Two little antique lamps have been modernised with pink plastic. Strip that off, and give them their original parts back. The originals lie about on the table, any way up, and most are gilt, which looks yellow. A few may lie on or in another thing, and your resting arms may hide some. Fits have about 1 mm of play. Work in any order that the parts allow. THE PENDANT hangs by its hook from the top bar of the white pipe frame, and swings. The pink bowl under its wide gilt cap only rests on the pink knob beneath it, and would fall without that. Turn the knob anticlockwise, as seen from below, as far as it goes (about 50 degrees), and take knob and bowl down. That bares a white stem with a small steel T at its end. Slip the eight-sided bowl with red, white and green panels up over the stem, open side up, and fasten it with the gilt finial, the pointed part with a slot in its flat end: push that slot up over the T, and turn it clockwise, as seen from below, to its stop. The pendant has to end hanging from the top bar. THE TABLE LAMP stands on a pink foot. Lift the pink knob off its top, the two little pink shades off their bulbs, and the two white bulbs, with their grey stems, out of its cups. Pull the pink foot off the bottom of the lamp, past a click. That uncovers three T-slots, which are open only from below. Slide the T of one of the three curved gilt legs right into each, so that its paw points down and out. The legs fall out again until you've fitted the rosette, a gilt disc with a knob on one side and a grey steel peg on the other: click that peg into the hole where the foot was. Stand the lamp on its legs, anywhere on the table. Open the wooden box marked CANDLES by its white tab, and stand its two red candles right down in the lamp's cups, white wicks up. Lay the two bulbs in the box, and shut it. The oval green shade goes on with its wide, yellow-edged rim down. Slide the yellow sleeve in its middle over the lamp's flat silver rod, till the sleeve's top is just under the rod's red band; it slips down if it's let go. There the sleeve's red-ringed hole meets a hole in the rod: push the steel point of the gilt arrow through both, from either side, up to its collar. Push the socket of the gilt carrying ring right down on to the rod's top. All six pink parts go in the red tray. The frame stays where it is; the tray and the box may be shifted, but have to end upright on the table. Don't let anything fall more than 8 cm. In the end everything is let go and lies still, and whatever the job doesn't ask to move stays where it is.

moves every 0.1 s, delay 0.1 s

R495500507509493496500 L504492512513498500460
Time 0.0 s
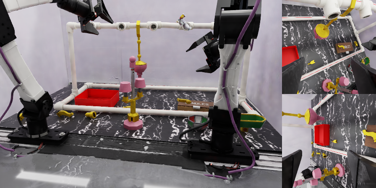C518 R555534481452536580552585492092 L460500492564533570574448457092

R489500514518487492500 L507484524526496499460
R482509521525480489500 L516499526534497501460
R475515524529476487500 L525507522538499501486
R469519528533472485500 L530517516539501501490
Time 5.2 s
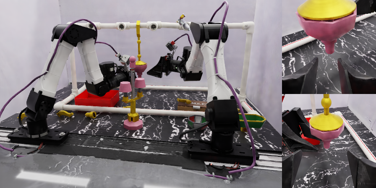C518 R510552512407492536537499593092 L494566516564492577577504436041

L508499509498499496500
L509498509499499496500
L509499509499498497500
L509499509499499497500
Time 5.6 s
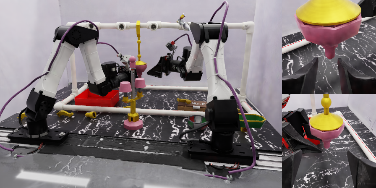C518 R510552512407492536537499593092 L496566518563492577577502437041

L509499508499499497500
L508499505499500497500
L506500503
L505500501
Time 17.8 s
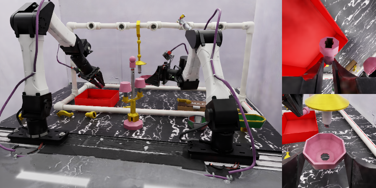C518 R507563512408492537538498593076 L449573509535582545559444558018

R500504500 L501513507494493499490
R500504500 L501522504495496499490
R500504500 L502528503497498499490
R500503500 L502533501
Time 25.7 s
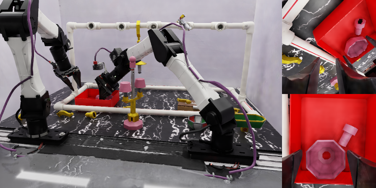C518 R451583498426566512516500599091 L422571491515593533570467563032

R515457485510516485460 L503503486496481503512
R534466465507517483460 L516509470495477503509
R547474452503517482476 L529518452492476503500
R569489461498519483481 L539529439490478503500
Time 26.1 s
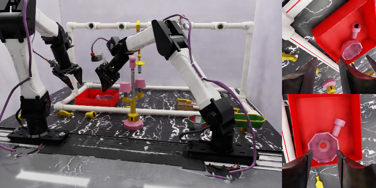C518 R455572495436572526527489596043 L424569489509593536561466572044

R584499478496522485492 L541532437490479503500
R597507494495526486500 L533535444490483504500
R604512499494529486500 L526536450490485505500
R602509499496531487500 L514535460490489507500
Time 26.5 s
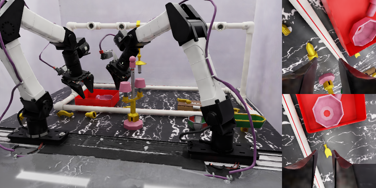C518 R475568487451580535542486590030 L440574473506594533553469579044

R596505495498531488500 L507533465491492508500
R588505481499528488500 L498527475492494508500
R584507470499525488500 L491523482493495507500
R580512452497521487500 L488518487494496507500
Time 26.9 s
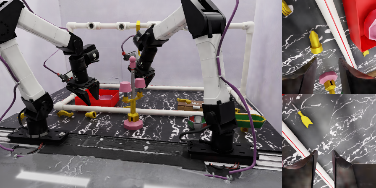C518 R502568486470584545563482575030 L446579466503596529550473583044

R577514441494517488500 L488517487494498507500
R572513433492513488500 L489517487494499507500
R568512428489510488500 L489517487494499507500
R564511430488507489500 L490515488495499506500
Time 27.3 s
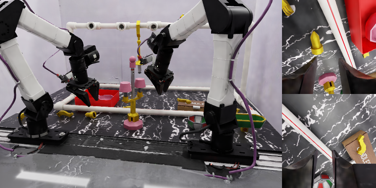C518 R522569470484587547571478566030 L445580465501596528548474584044

R562512432486505491500 L493509490496500504500
R564517441484508493500 L496504494
R565521448483510495500 L499501497
R561528455482513498500
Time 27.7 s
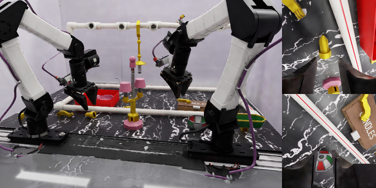C518 R539568455492590543576478561030 L443583463497597525548479585044

R556533457481514500500
R544532462482513502500
R535529465484511503500
R519522472488505502500
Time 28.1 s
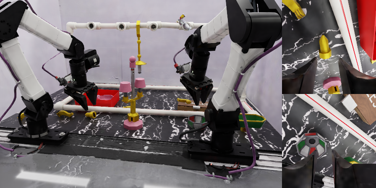C518 R557573448499594534587484547030 L443583463497597525549479585044

R508518477490501502500
R500514481491498501500
R499512483492498501500
R499512483492498501500
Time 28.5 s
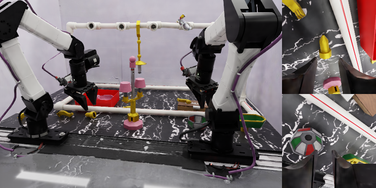C518 R561575446499595531589486543030 L443583463497597525549480585044

R500512483492498501500
R500511484493499500500
R500508488495499500500
R501504494497500500500
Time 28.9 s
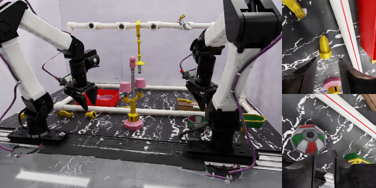C518 R560577443498596527589489545030 L443583463497597525549480585044

R501502498
hold
hold
hold
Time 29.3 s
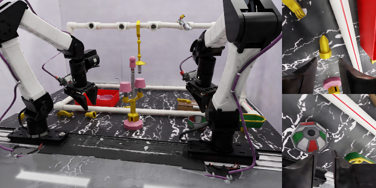C518 R560578441498597525588490546030 L443583463497597525549480585044

L499506501497499502500
L498513501494499505500
L498512501494499504500
L499511503494498504500
L500506506496498503500
L501506507496498503500
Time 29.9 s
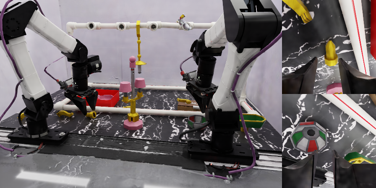C518 R561578441498597524588490546030 L442588461491598516550490586044

L502504509498498502500
L502502509498498501500
L502501510499497501500
L502502511498497501500
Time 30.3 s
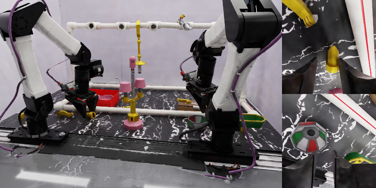C518 R561578441498597524588490546030 L441591460488599511550496587044

L502503512498497502500
L502500512499497501500
L503497511
L502496510502498499500
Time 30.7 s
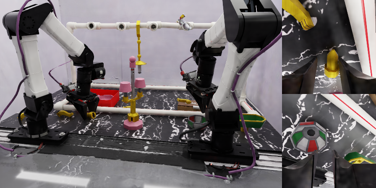C518 R561578441498597524588490546030 L441594461485599507549502587044

L501496509502498499500
L501496509502498499500
L501496509502498499500
L502496509502498499500
L502497507
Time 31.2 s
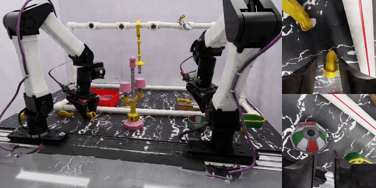C518 R561578441498597525588490546030 L441593462485599507548501588044

L502498504
hold
hold
hold
L500500500500499500463
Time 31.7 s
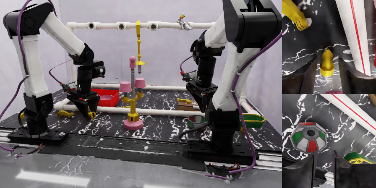C518 R561578441498597525588490546030 L442593463485599508548500588044

L500500500500499500463
L500500500500500500474
L500500500500500500481
L500500500500500500481
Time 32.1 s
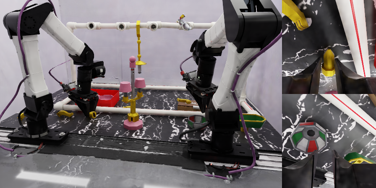C518 R561578441498597525588490546030 L442593463485599508548500588028

L500500500500500500481
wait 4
L500500500500500500514
L500500500500500500509
L500500500500500500508
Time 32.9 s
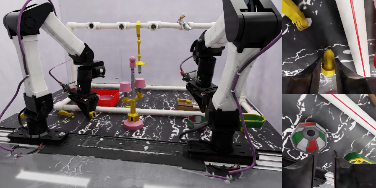C518 R561578441498597525588490546030 L442593463485599508548500588028

hold
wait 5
L497500501
L495500503
L495500502500500500471
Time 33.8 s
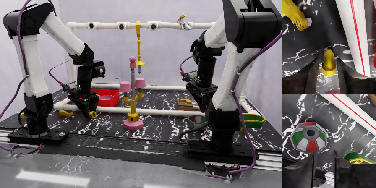C518 R561578441498597525588490546030 L442593463485599508547500588036

L497500501500501500471
L499500500500502500480
L500500500500502500489
L500500500500502500489
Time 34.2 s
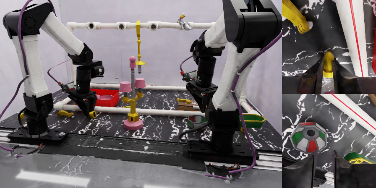C518 R561578441498597525588490546030 L441593464485599508545500589019

L500500500500502500490
hold
hold
hold
hold
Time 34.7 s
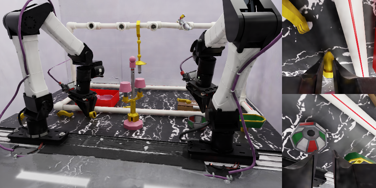C518 R561578441498597525588490546030 L441593464485599508547500588019

L497491494498502501490
L495482488495504502490
L500473490496512499490
L506466494498519495490
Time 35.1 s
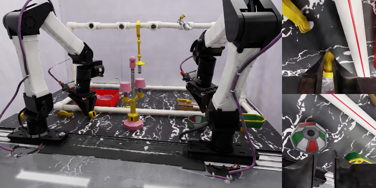C518 R561578441498597525588490546030 L440591463485599507549502587019

L509470492497530491490
L511477487495537489490
L510487482493543488490
L510491480493546487490
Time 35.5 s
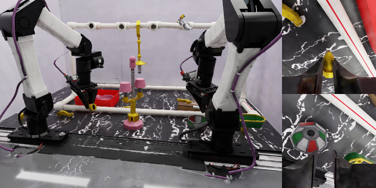C518 R561578441498597525588490546030 L443583463493599509569499572019

L511493480494548486490
L512495481495549485490
L512496481495549484490
L512497481495549483490
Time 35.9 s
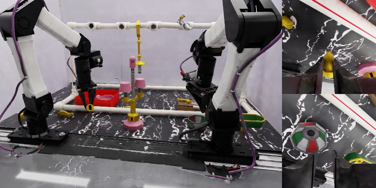C518 R561578441498597525588490546030 L444582459504600503593495536019

L512497481495549483490
L512498481495549483490
L513499482495549483490
L513499482495549482490
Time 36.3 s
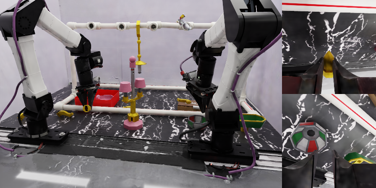C518 R561578441498597525588490546030 L445582455515599494599485493019

L514497482495549481490
L515497480494549481490
L515496478493550481490
L514496476493550481490
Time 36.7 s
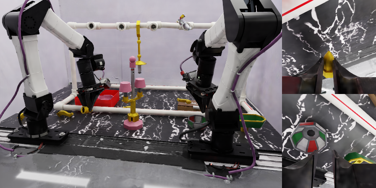C518 R561578441498597525588490546030 L447583453522596483584473453019

L513495476493549481490
L513494477493548481490
L513496478492545482490
L514498478492543483490
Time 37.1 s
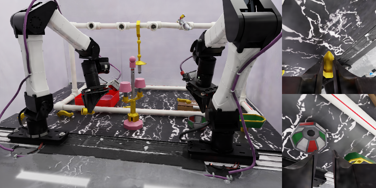C518 R561578441498597525588490546030 L449584449522593470551463422019

L512501478491537485490
L511501477490532487490
L510501479490524490490
L509500480491518492490
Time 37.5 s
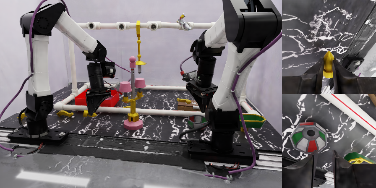C518 R561578441498597525588490546030 L451586447518590459517456412019

L507497483492511494490
L506495484492506495490
L506494485492502496490
L506494485492501497490
